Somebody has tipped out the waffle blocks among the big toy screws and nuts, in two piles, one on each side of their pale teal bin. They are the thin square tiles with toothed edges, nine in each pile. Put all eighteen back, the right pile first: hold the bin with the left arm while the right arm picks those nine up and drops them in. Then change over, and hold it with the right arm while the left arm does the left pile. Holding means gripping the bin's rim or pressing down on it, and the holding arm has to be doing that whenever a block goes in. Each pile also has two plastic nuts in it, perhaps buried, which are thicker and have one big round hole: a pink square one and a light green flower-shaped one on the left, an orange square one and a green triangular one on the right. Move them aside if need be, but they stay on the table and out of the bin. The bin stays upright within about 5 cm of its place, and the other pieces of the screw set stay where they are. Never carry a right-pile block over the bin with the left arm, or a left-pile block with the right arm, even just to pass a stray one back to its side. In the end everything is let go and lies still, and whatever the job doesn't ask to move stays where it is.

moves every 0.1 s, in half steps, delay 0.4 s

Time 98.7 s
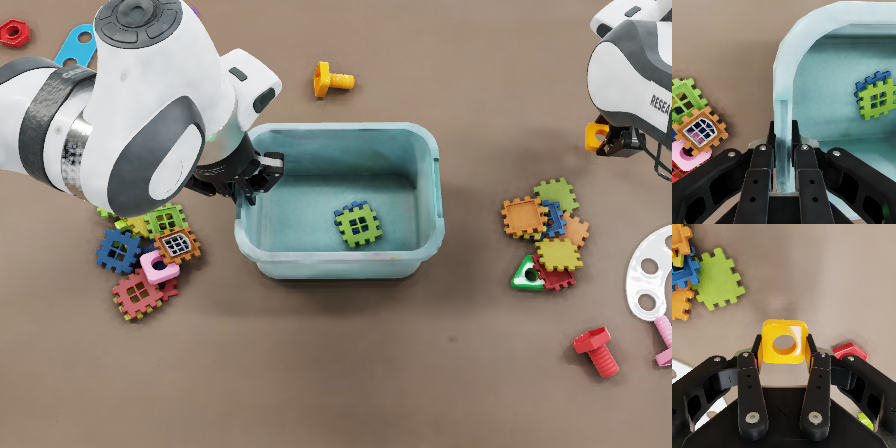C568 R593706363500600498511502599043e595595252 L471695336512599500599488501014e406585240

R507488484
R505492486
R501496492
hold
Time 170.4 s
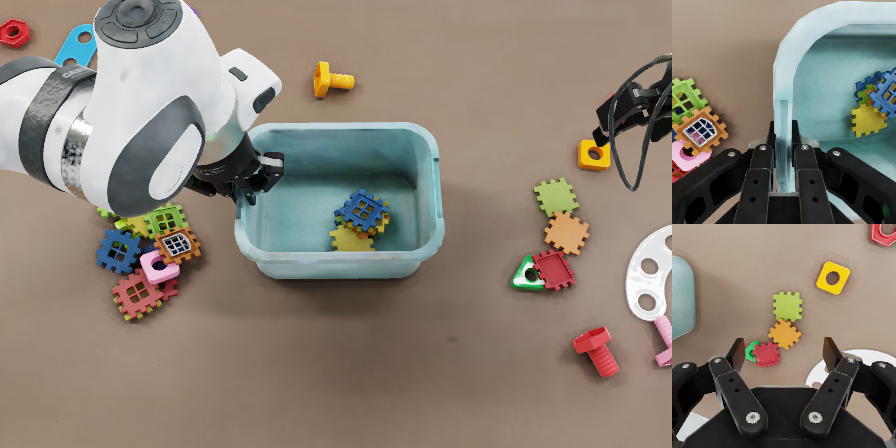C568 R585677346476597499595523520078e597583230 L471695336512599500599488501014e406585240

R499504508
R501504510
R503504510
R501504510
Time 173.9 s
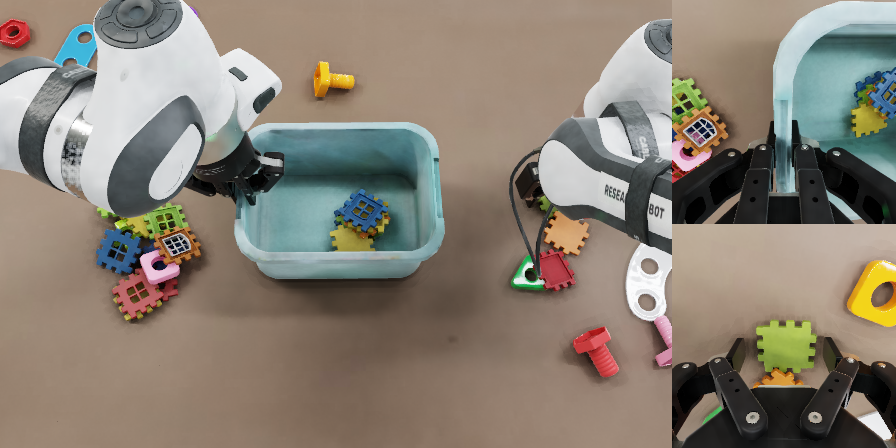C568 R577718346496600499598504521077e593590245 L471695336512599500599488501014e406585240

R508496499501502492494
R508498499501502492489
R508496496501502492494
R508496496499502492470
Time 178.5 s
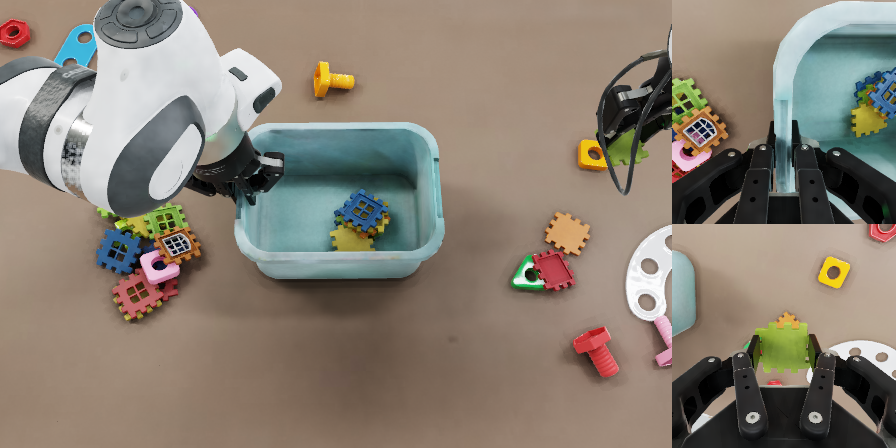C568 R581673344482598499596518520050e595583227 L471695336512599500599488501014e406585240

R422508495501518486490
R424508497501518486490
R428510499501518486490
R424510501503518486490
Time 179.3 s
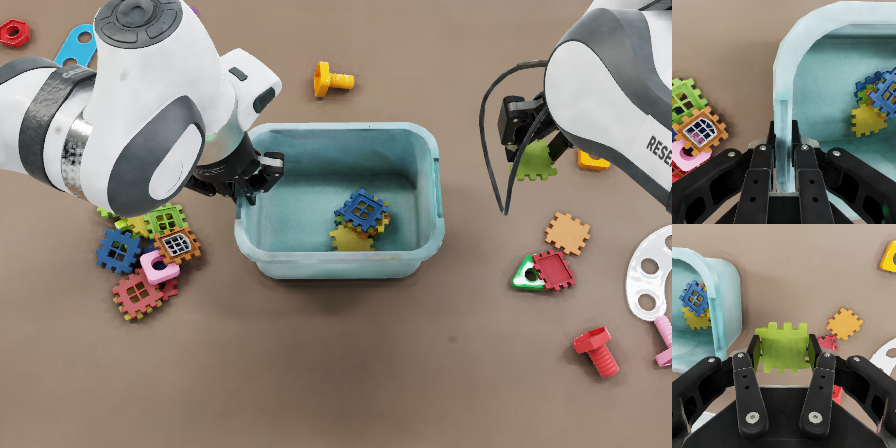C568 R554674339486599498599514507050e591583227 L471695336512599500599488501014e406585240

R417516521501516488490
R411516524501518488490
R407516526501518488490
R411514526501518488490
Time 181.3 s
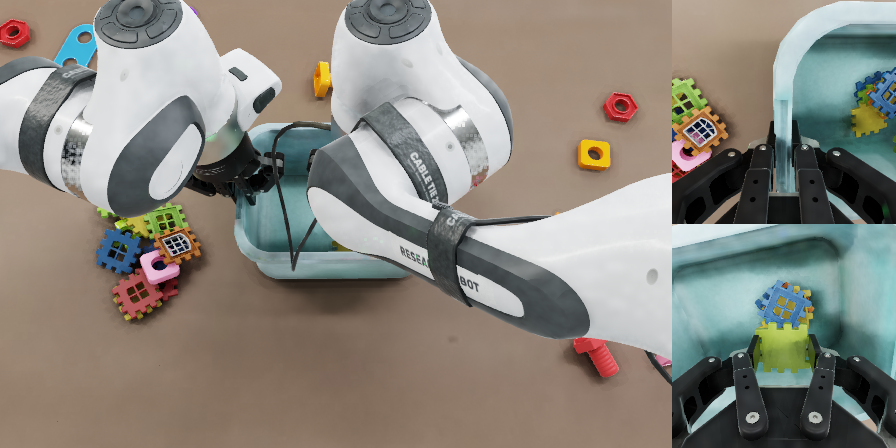C568 R507696333498600497598501482050e577592243 L471695336512599500599488501014e406585240

R543374511504512500500
R570402506504516502508
R588438500500518504508
R592472498500516504508
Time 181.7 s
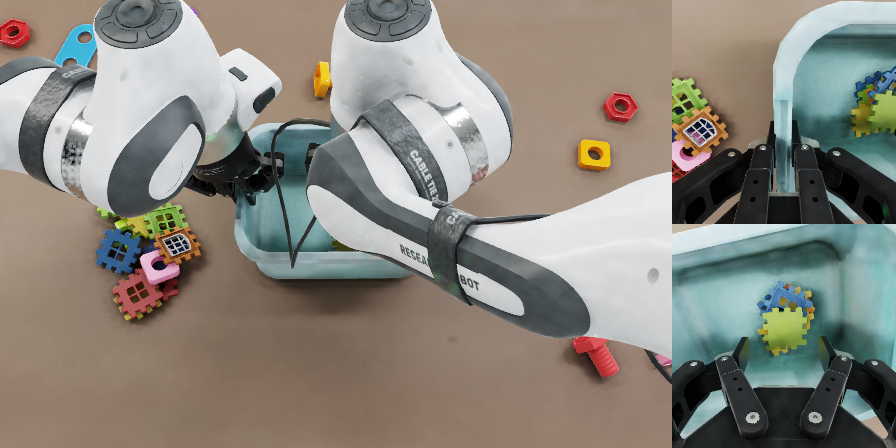C568 R507693334498600498598501482070e577592243 L471695336512599500599488501014e406585240

R598496492498514504500
R598504490498514504500
R592504492500514506500
R592500494502514508500
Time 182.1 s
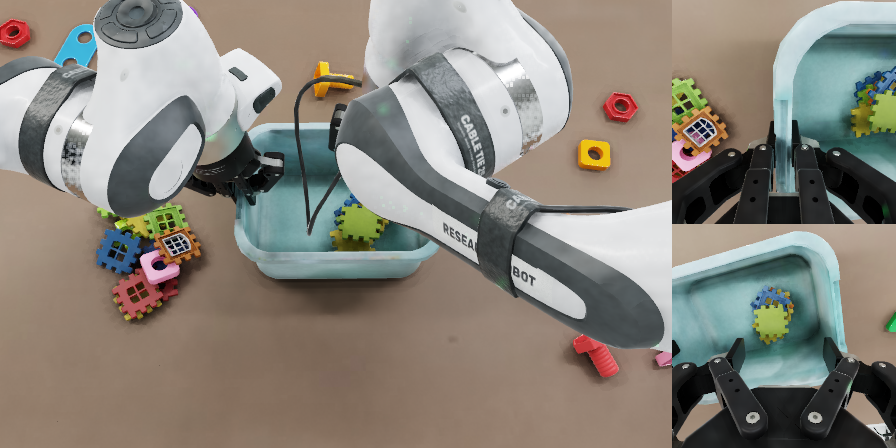C568 R516678335497600500597503475078e581587236 L471695336512599500599488501014e406585240

R594498494502514508500
R590496494502514506500
R592496494502514506500
R590496496502514506500
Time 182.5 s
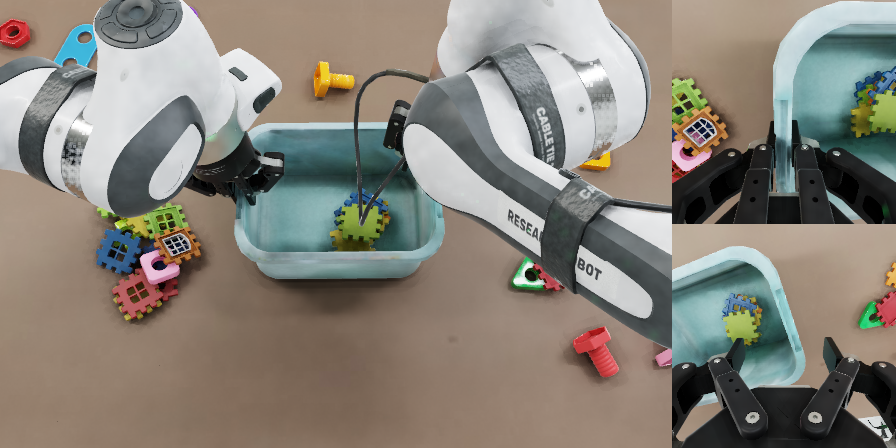C568 R530678334495600498595504468078e585584230 L471695336512599500599488501014e406585240

R586498497502512506500
R588498498504512508500
R590498498504512508500
R588498496502512506500
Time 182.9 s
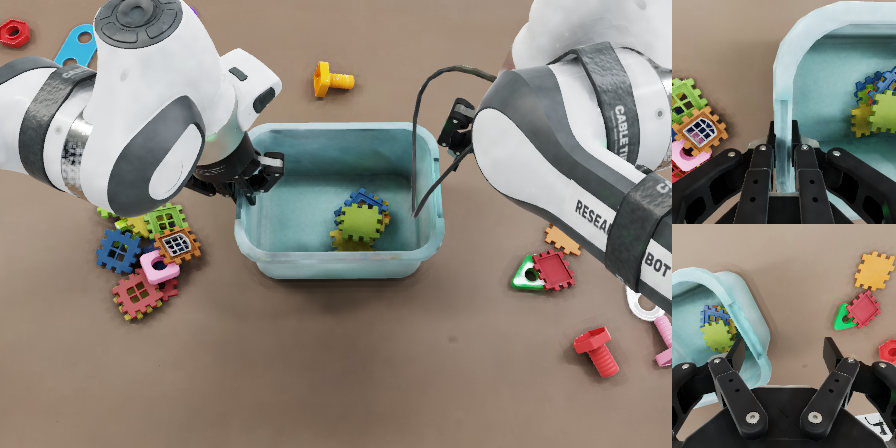C568 R544677333492600498592507461078e589582225 L471695336512599500599488501014e406585240

R590496496502514506500
R588496496502514506500
R582496497502512506500
R560496498502508504500
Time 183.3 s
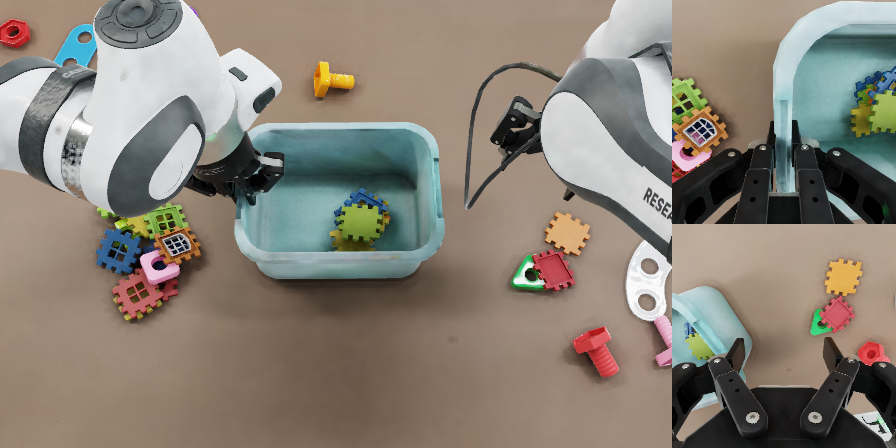C568 R558677332488599498589510455078e592581220 L471695336512599500599488501014e406585240

R548496499502508502500
R540496499502506502500
R536496500500506502500
R536496500
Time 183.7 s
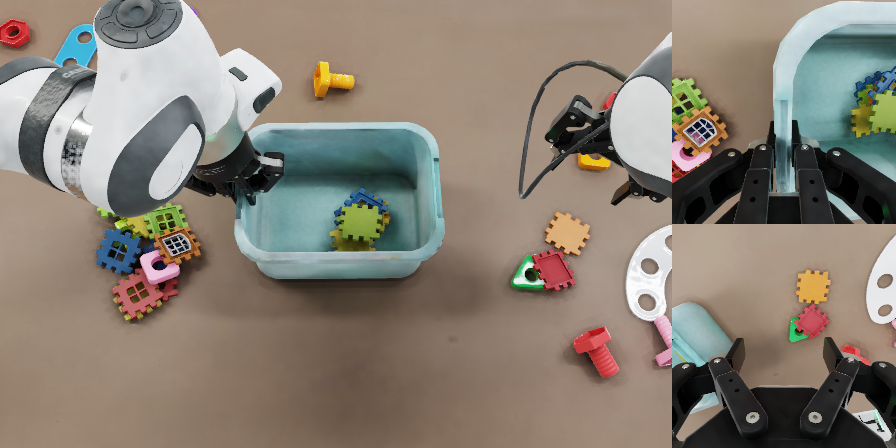C568 R572677331485599499585512449078e594580217 L471695336512599500599488501014e406585240

R532496500500504502500
R528496500
R524496498
R522496497500502502500
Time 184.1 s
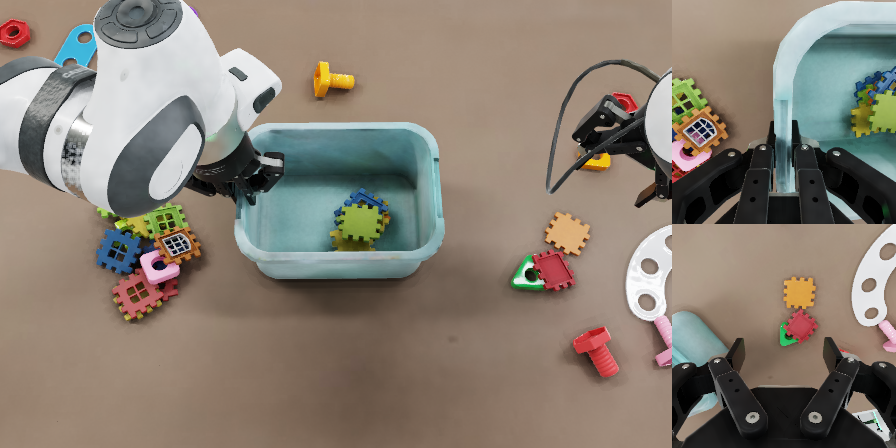C568 R578676331484599499583513446078e595580216 L471695336512599500599488501014e406585240

R522496497
R520496497
R514496497
R508496498
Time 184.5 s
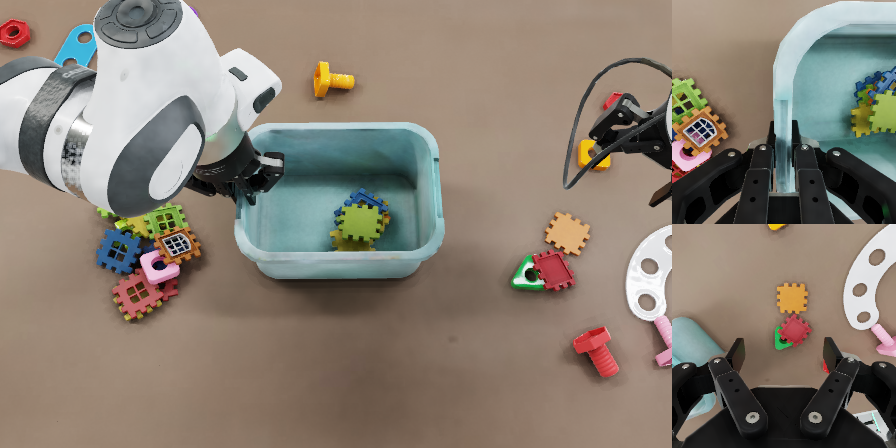C568 R582677332483599500582514444078e595580215 L471695336512599500599488501014e406585240

R504496498
R504494498
R504496498
R502496498
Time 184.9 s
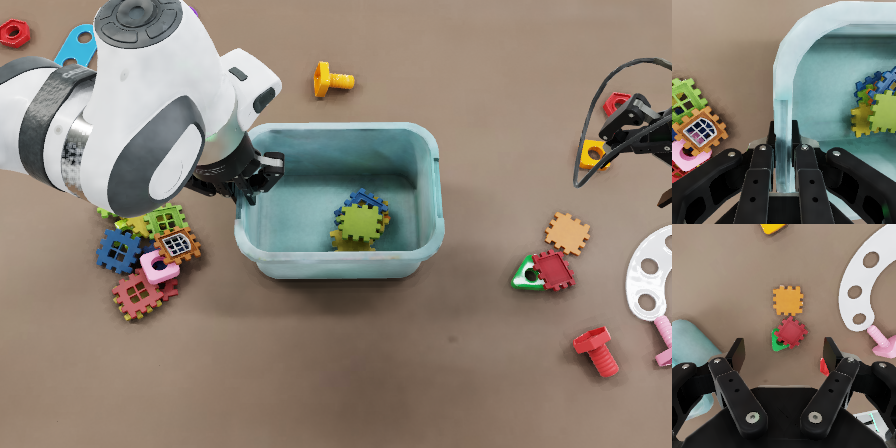C568 R584677331483598500581514444078e596580215 L471695336512599500599488501014e406585240

hold
hold
hold
hold
hold
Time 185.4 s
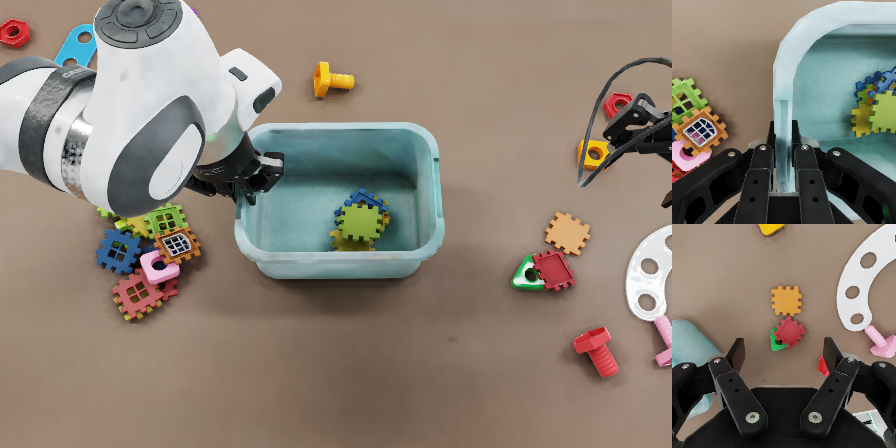C568 R585676331482598500581515444078e596580215 L471695336512599500599488501014e406585240

hold
hold
hold
R496528500500502496500
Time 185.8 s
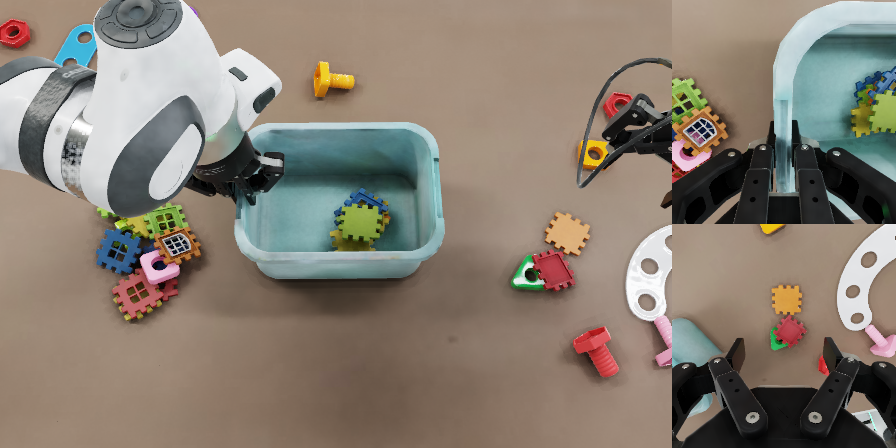C568 R584676331482598500582514444078e596580215 L471695336512599500599488501014e406585240

R492556501499502490500
R488582503499502486500
R488598507501504480500
R491606513500504476500
R491608517502502476500
R491608519503502478500
R493606518503502478500
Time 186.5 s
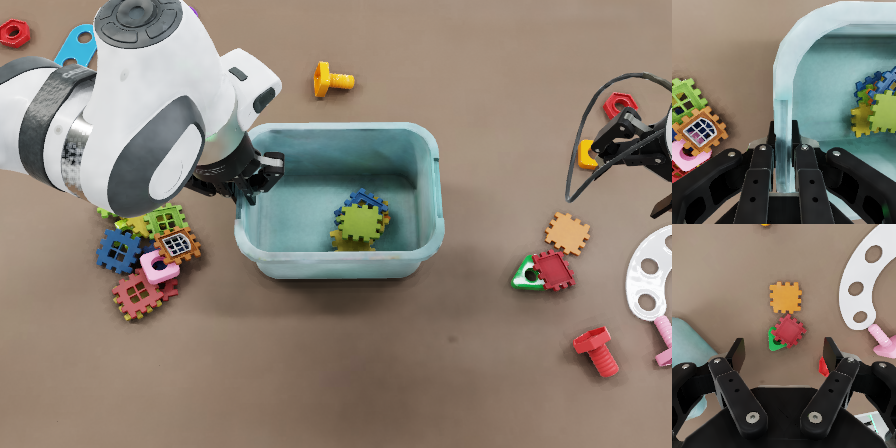C568 R583681329484599499582513444078e595580215 L471695336512599500599488501014e406585240

R495606518503502482500
R495604518503500488500
R497592520503500492500
R499580518503500492500
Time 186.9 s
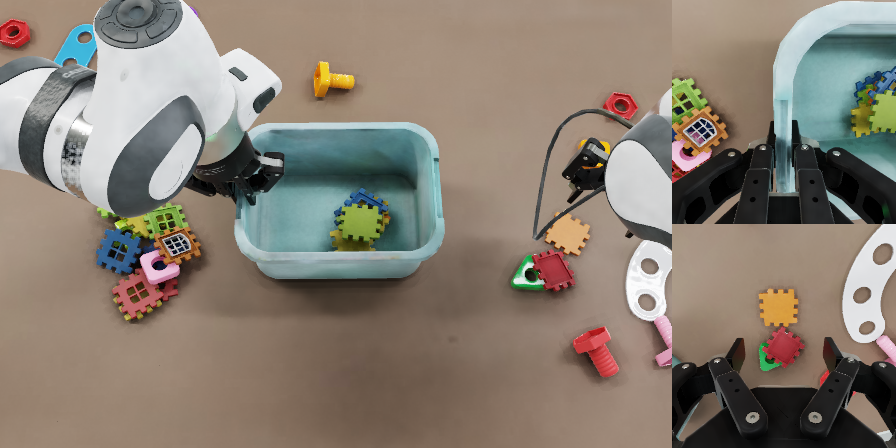C568 R581696328493600499582505444078e594581220 L471695336512599500599488501014e406585240

R499564520504500494500
R499554518504500494500
R497538520504500494500
R499526520504500494500
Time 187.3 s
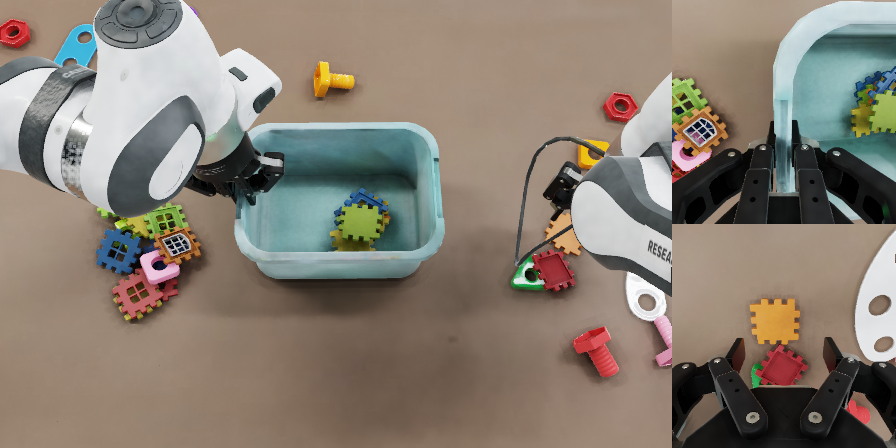C568 R581709328497600498583502444078e594583227 L471695336512599500599488501014e406585240

R497516522504500494494
R498510524504500494494
R498510524504500494494
R498510524504500494500
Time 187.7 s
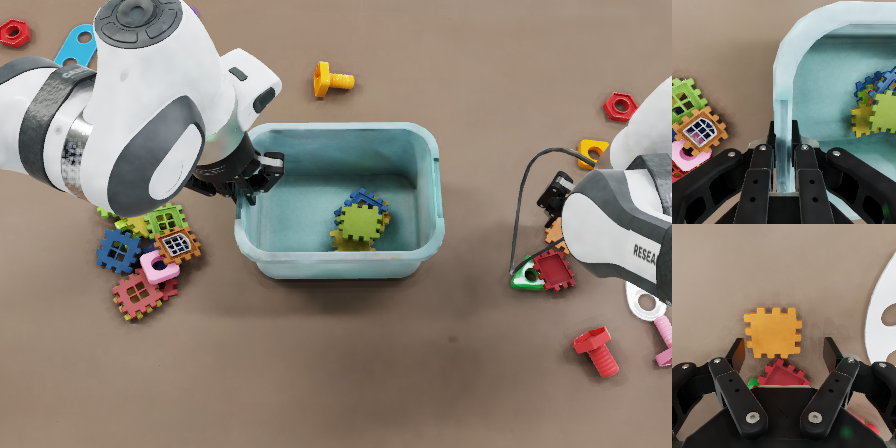C568 R581715328497600498582501443078e594584231 L471695336512599500599488501014e406585240

R498510524504500494494
R498510524504500494494
R497510522504500494488
R497510518502500496494
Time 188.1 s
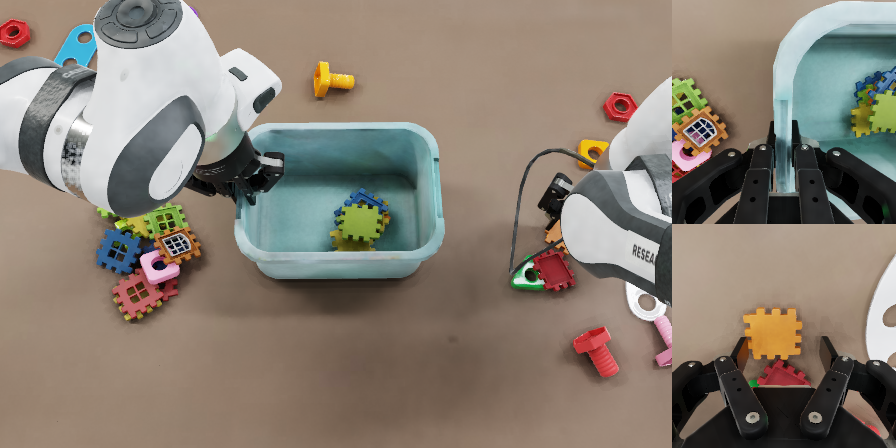C568 R581715328497600498582501443072e594584232 L471695336512599500599488501014e406585240

R501508512500502498470
R504504508500502500476
R506500504500500500477
R506500500500500500486
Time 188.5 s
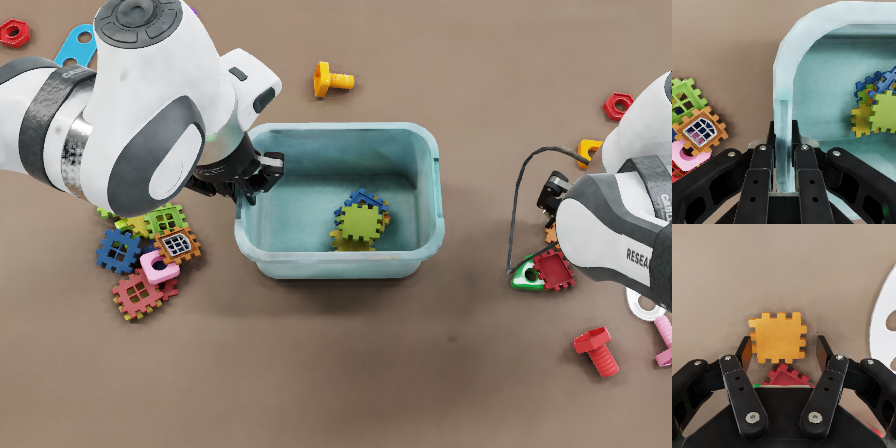C568 R580716330499600500583500444063e593584233 L471695336512599500599488501014e406585240

R502488496500500500486
R500480496500498500486
R502438496500498502490
R504400494500498504490
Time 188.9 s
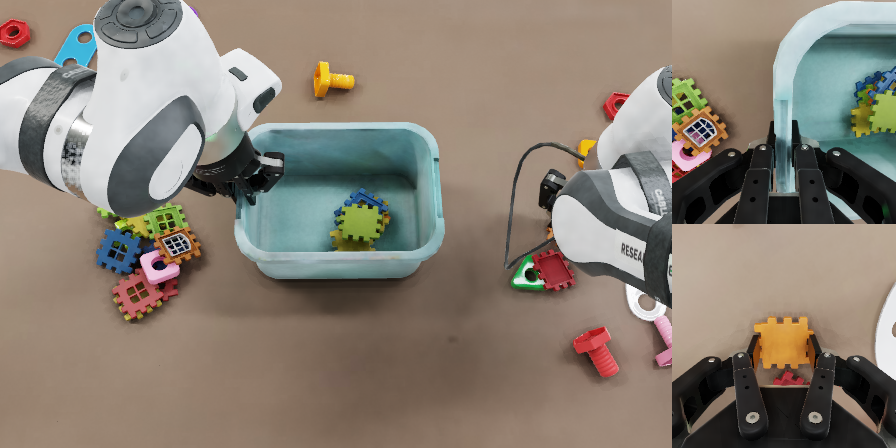C568 R580717332500600500582500443050e593585235 L471695336512599500599488501014e406585240

R509364487499498510490
R511344479499498516490
R510336473499498522490
R512340471500496526490
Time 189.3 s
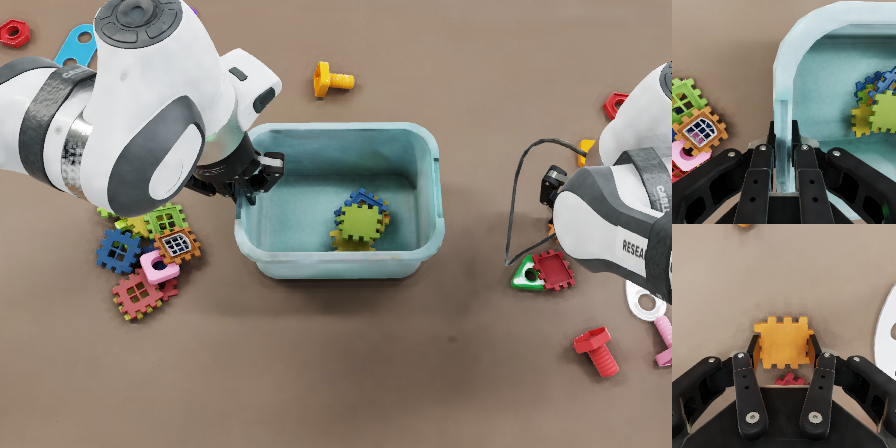C568 R580715333500600500582500443050e593585233 L471695336512599500599488501014e406585240

R510346471498496526490
R508352471498496528490
R500396476497496522490
R493436478499496516490
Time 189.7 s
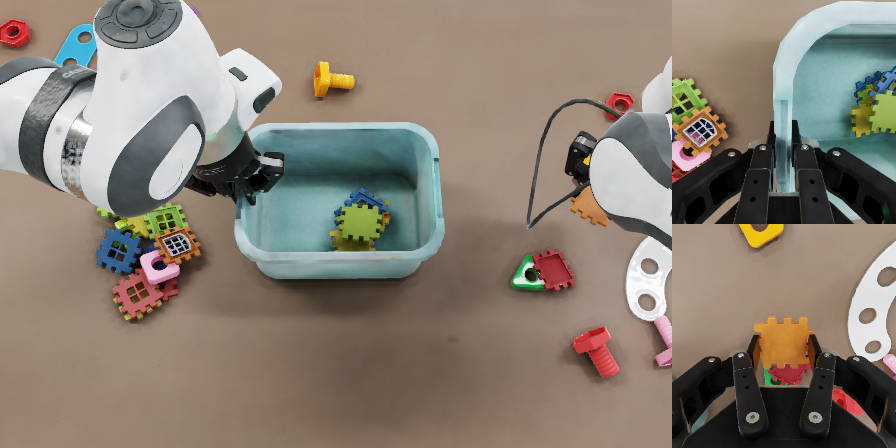C568 R583695335495600501581504442050e594582225 L471695336512599500599488501014e406585240

R487472479499494512490
R483490477499494510490
R483492477499494510490
R483492477499494510490
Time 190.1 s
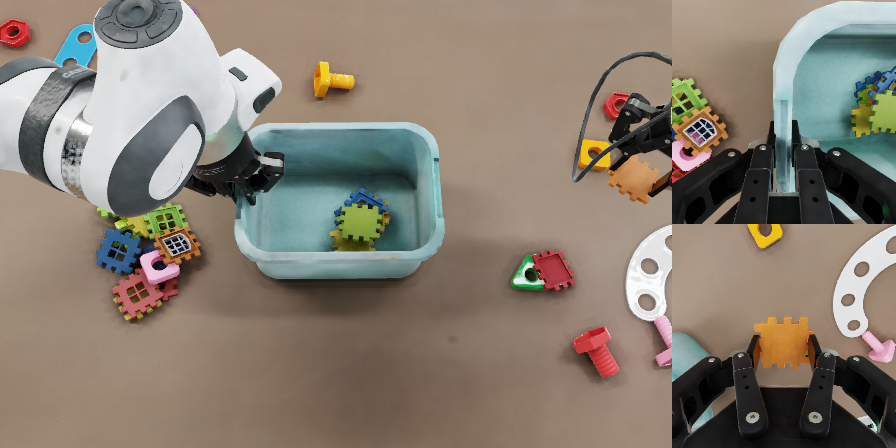C568 R586676334487599501580511441050e596580217 L471695336512599500599488501014e406585240

R487492479499496508490
R493492482
R497492486
R499494490
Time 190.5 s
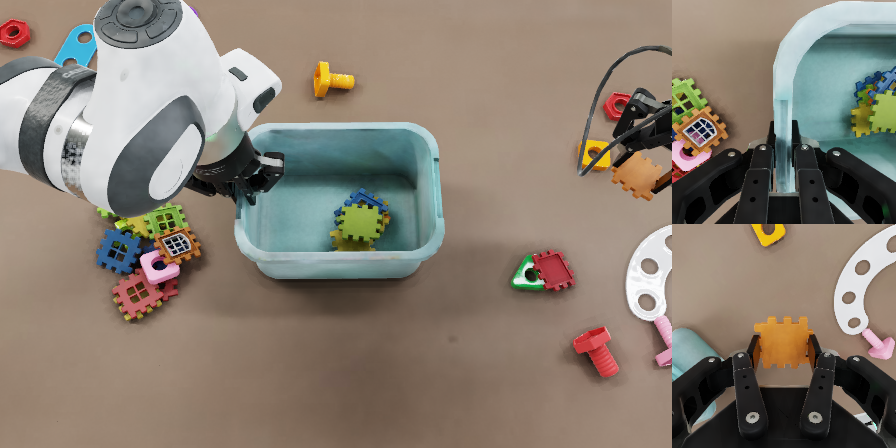C568 R586675333485599500581512442050e596580216 L471695336512599500599488501014e406585240

R499498492
R500500496
hold
R500502504
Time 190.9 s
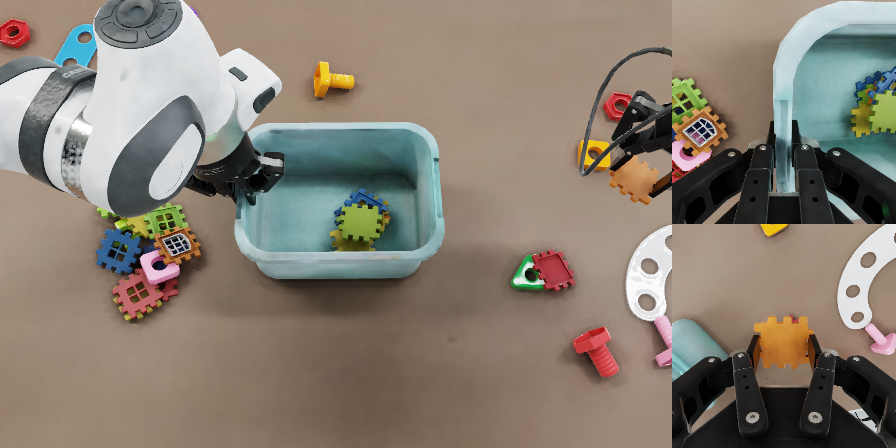C568 R585674332482598499581514443050e596580215 L471695336512599500599488501014e406585240

R500502504
R500502506
R500502506
R500502506
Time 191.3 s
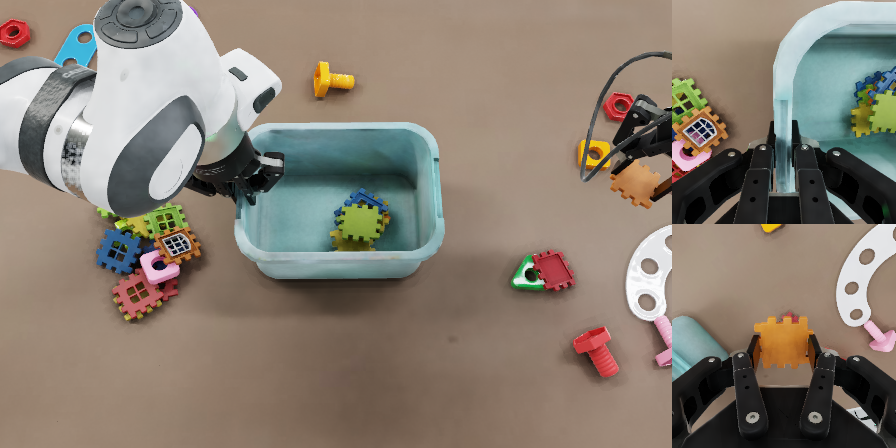C568 R584673331482598500581515443050e596580214 L471695336512599500599488501014e406585240

R500502506
R500502506
R500502506
R500502506
R500502506
R500502506
R500502506
R476504505504486498490
R454506507506472496490
R434506506506458494490
R424508507508452494490
R424508507507450492490
R429508510507450492490
R433506510507450490490
R437506514507448490490
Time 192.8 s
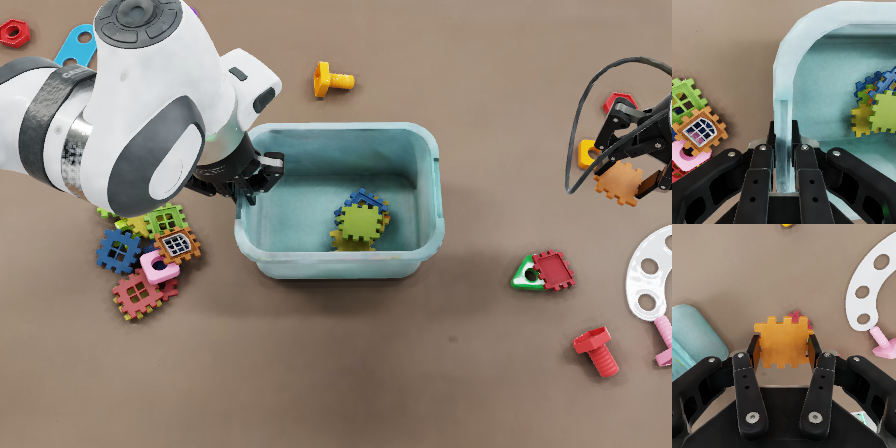C568 R578674331483598500588515454050e595580214 L471695336512599500599488501014e406585240

R437504516507448488490
R435504516507448488490
R435504516505448488490
R433506516505448488490
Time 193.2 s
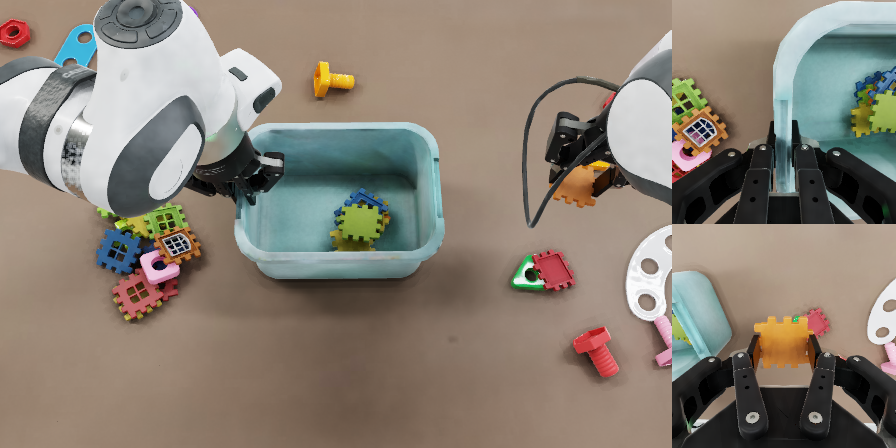C568 R566675331484599500596516478050e593580215 L471695336512599500599488501014e406585240

R433506518505448488490
R433506518505448488490
R433504520505448488490
R433504520505448488490
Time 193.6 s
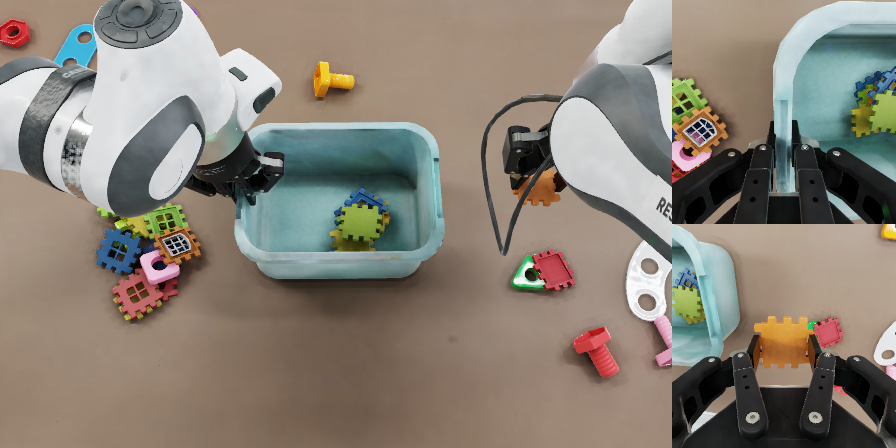C568 R555675331486599500599514503050e591581218 L471695336512599500599488501014e406585240

R433504520505448488490
R433504518505448488490
R433504516505448488490
R431504516503448488490
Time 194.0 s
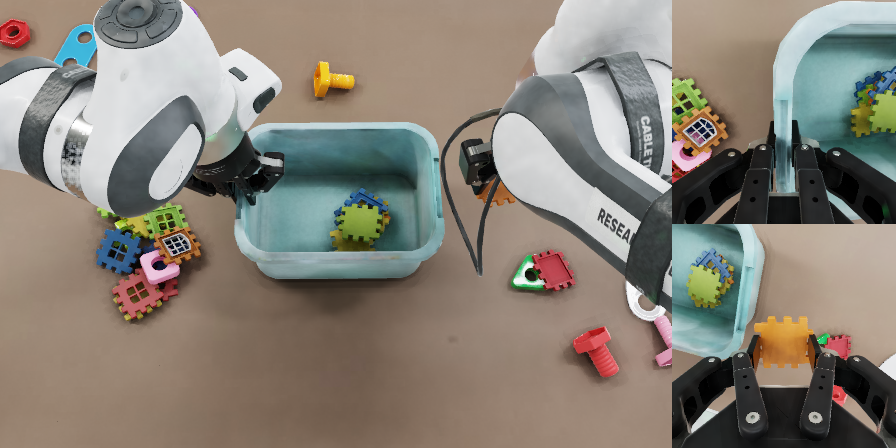C568 R544676332489599499595510528050e589582222 L471695336512599500599488501014e406585240

R431504516503448488490
R431504516501448488490
R433504516501448488490
R433504516501448486490
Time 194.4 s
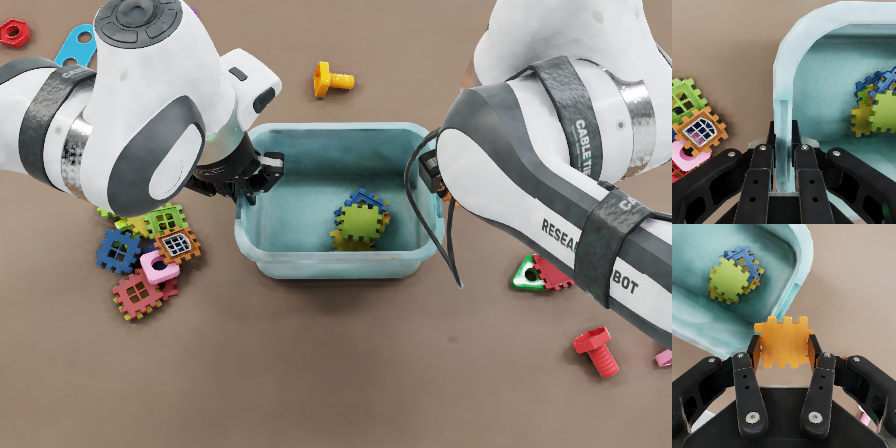C568 R533677333492600500585507552050e587583227 L471695336512599500599488501014e406585240

R435510516501452486490
R437516514499454488490
R445532513499468488490
R455544513499480490490
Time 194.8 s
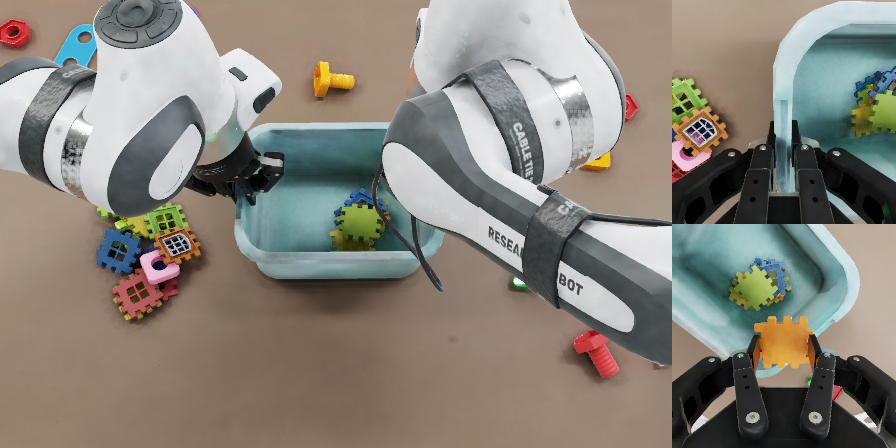C568 R521678334494600500570504572050e584585232 L471695336512599500599488501014e406585240

R471558514499490490490
R481566513501494492490
R489572517504496494490
R495574514504498494490
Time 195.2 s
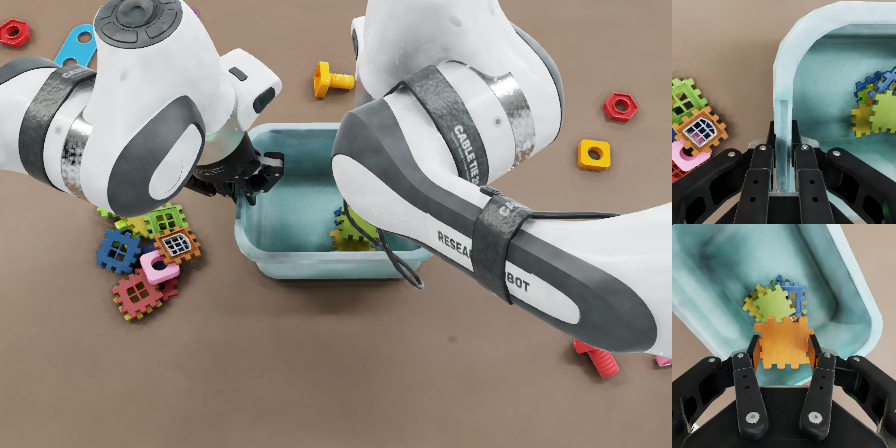C568 R511681334496600499554503584050e580588238 L471695336512599500599488501014e406585240

R501562510503498492490
R504548504505498492490
R506528502505500492521
R506514502505500492521
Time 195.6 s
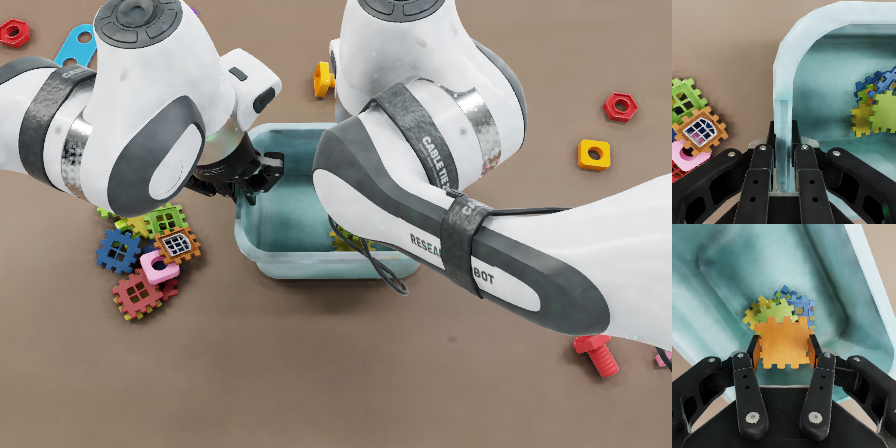C568 R507691335497600498552504585050e578591243 L471695336512599500599488501014e406585240

R506460502505500492521
R506414502506500494511
R530384494506488494500
R555366483506476494500
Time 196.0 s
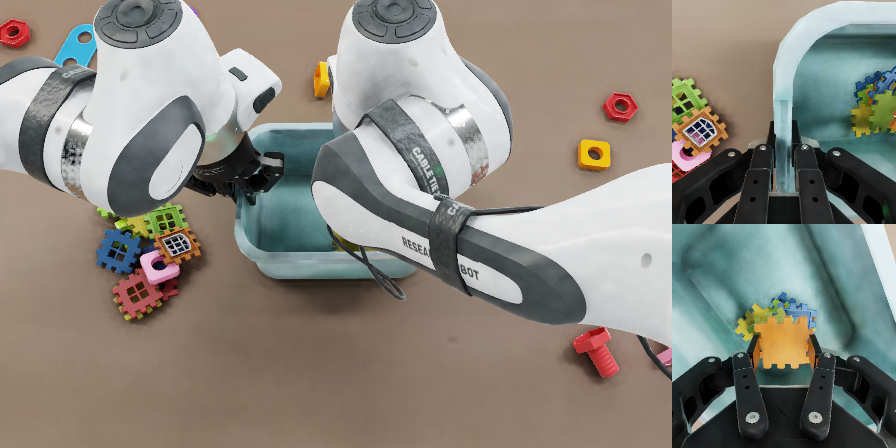C568 R507698336497600497551504586054e577593246 L471695336512599500599488501014e406585240

R582394469504466496508
R600430460502464498508
R603466455500466498507
R609490449498466498500
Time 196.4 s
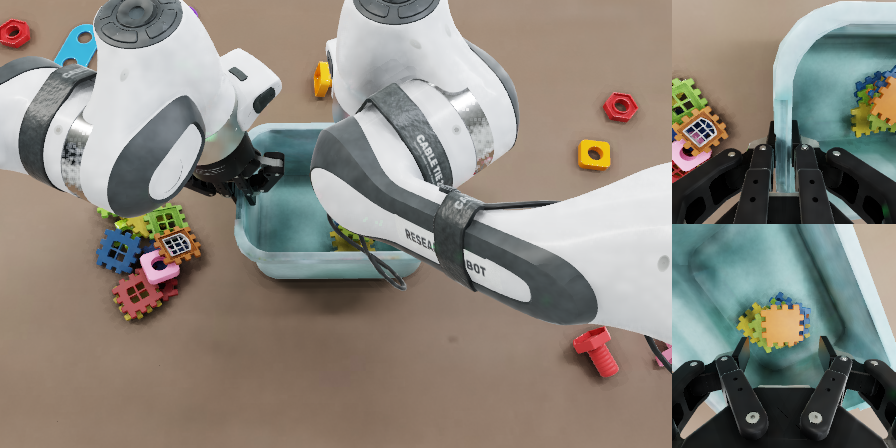C568 R508690337497600499549502587070e578592243 L471695336512599500599488501014e406585240

R607498447500466498500
R603496449502466500500
R603492451504466502500
R603490453504466502500
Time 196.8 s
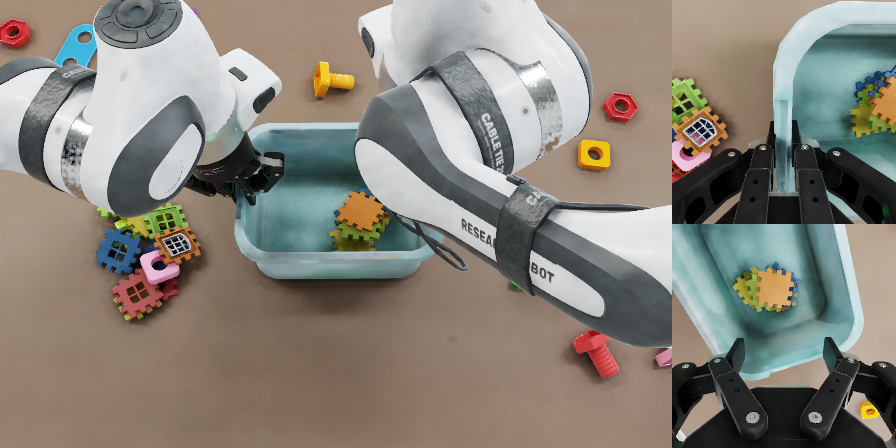C568 R519678336496600500533501594078e583586235 L471695336512599500599488501014e406585240

R597488456504468502500
R574490461504476500500
R562492464504480500500
R552492469504482500500
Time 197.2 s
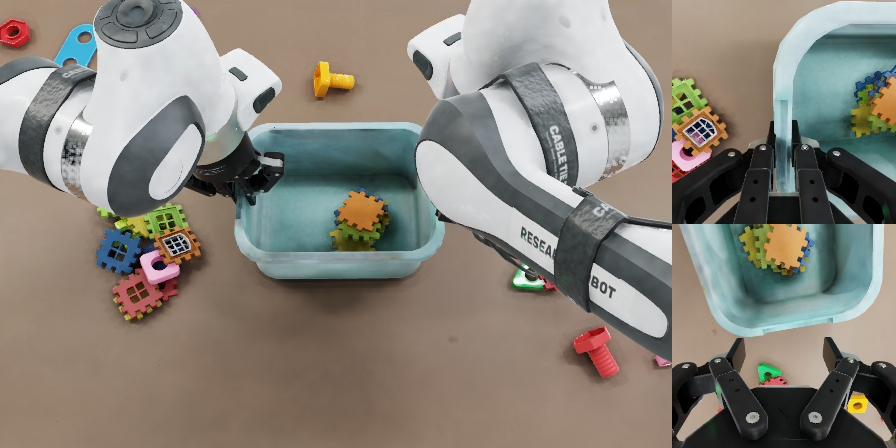C568 R533679331495600498516502599078e586583227 L471695336512599500599488501014e406585240

R548494471504484502500
R546492473504486502500
R541492475504488502500
R535492476504490500500
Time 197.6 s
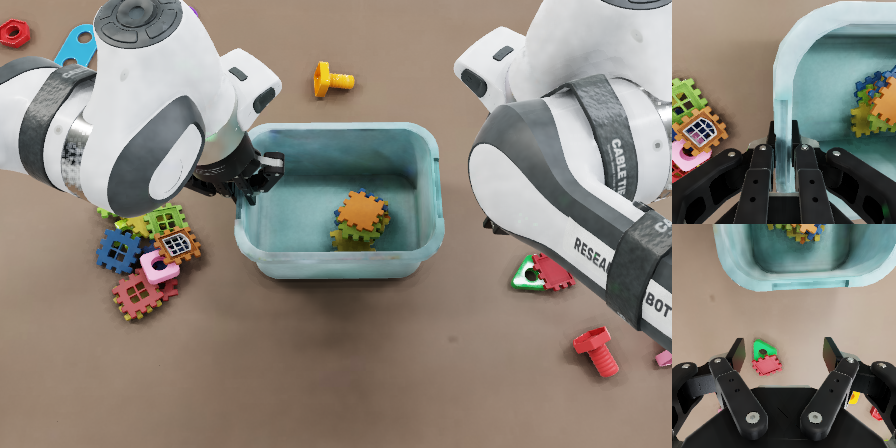C568 R544678328495600498503502600078e589581220 L471695336512599500599488501014e406585240

R531492476502490500500
R529492478502492500500
R529492478502492500500
R529490478502492500500
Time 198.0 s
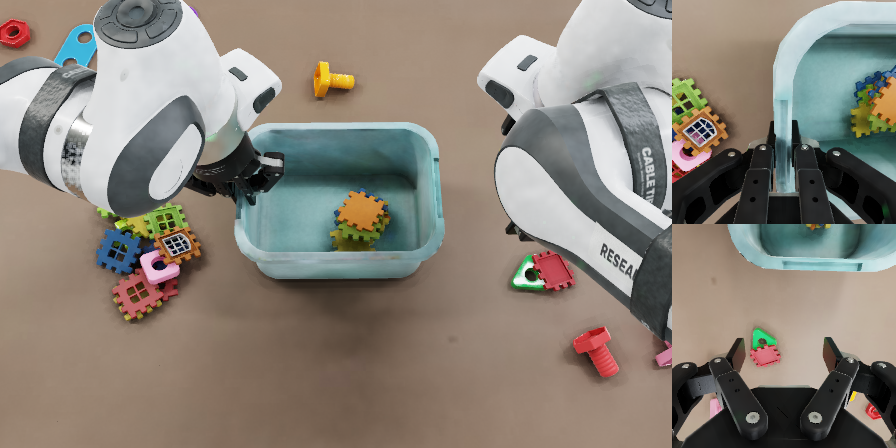C568 R549678326494600499496501600078e590581217 L471695336512599500599488501014e406585240

R523490481502494502500
R517490481
R513492481
R511492483
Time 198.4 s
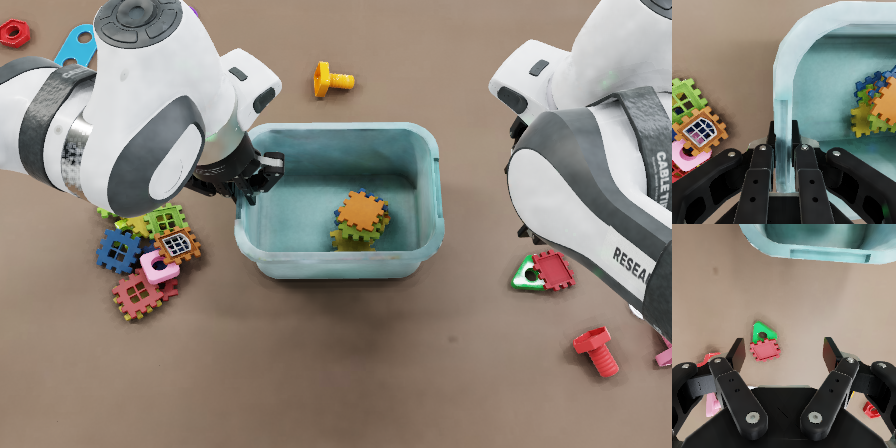C568 R552678326494600499492501600078e590580216 L471695336512599500599488501014e406585240

R511492483
R509492485
R505494488
R501496492
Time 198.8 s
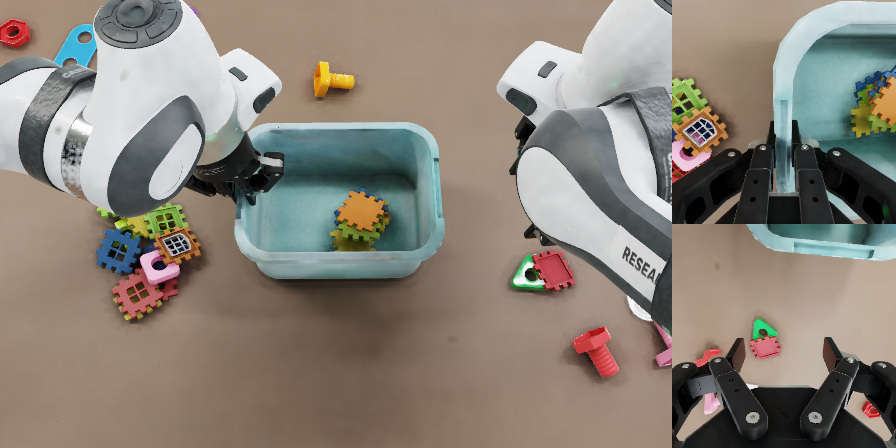C568 R553678325494600499491501600078e591580214 L471695336512599500599488501014e406585240

R498500496
R496502502
R496504504
R496504504
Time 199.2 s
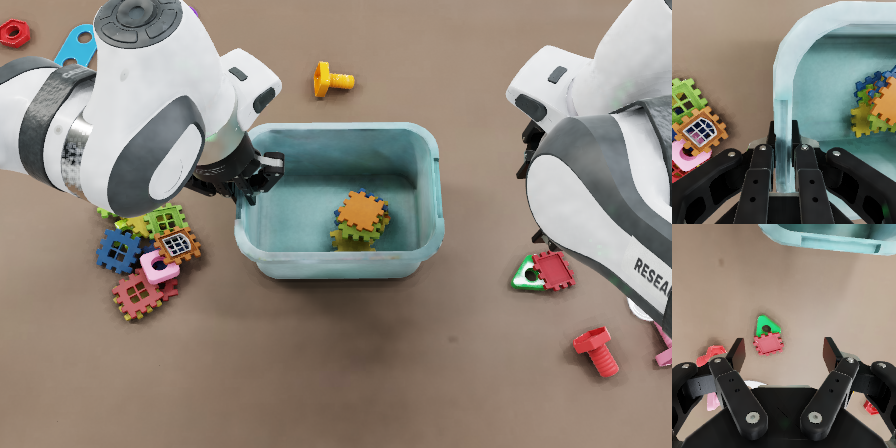C568 R555677323494600499490500600078e591580212 L471695336512599500599488501014e406585240

R498502504
R498502504
R498502506
R498502504
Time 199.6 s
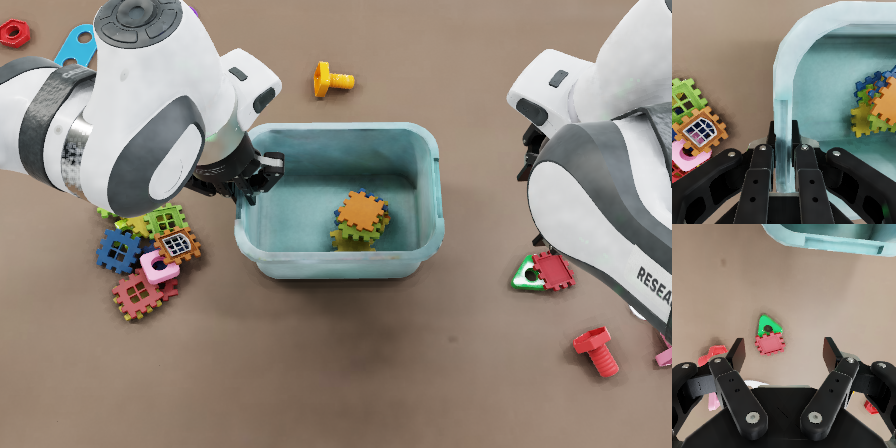C568 R555677323493600500490500600078e591580211 L471695336512599500599488501014e406585240

R498502504
R498502504
R498502504
R498502504
R498502504
R498502504
R498500504
R498498504
R498496504
R498496504
hold
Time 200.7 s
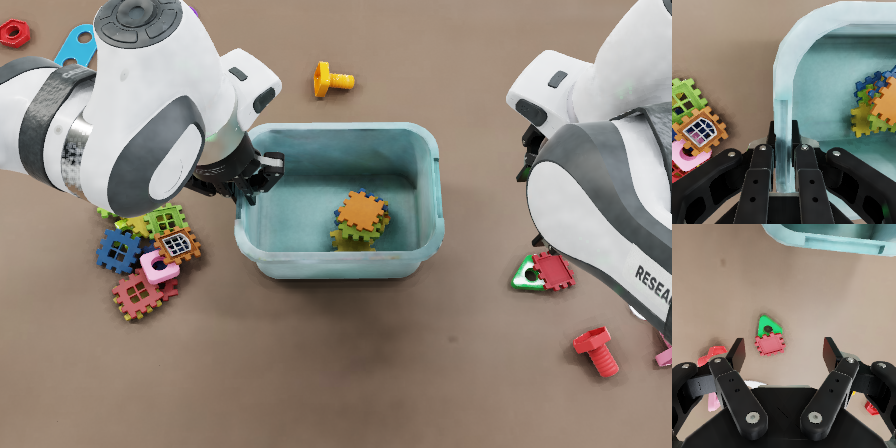C568 R555677323493600500490500600078e591580211 L471695336512599500599488501014e406585240

hold
R529500490500490500500
R557498482500480500500
R577498475502474502500
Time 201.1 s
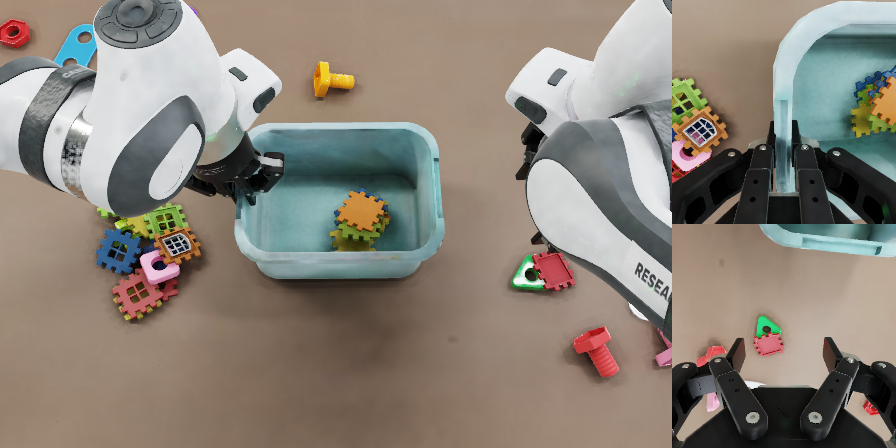C568 R554677323493600500490499600078e591580211 L471695336512599500599488501014e406585240

R568498472500478500500
R562496462502480500500
R553492457502482500500
R549490455502482500500
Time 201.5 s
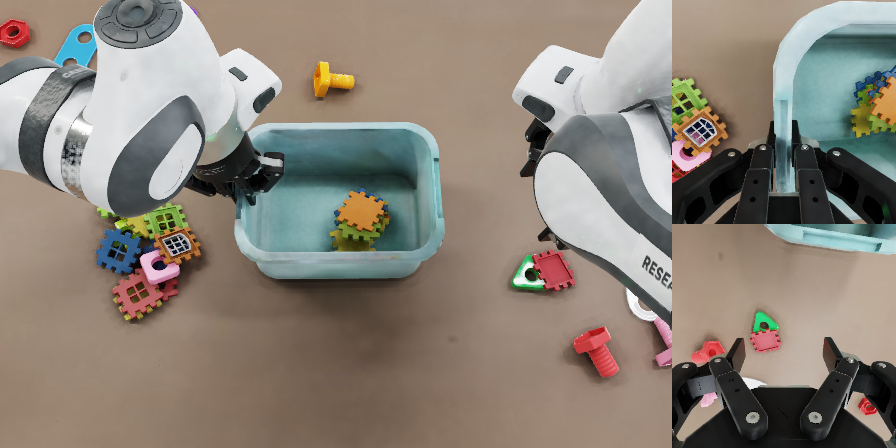C568 R557677324493600500485499599078e592580212 L471695336512599500599488501014e406585240

R547490455502486502500
R543490457502488502500
R537492458500490502500
R534494460500490500500
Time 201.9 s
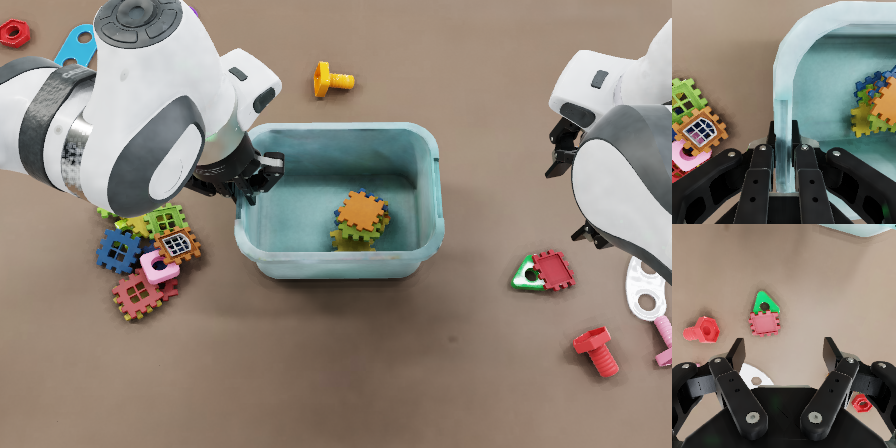C568 R565678324492600500475499597078e593580211 L471695336512599500599488501014e406585240

R530494460500490500500
R530494462500490500500
R530494462502492500500
R524494464
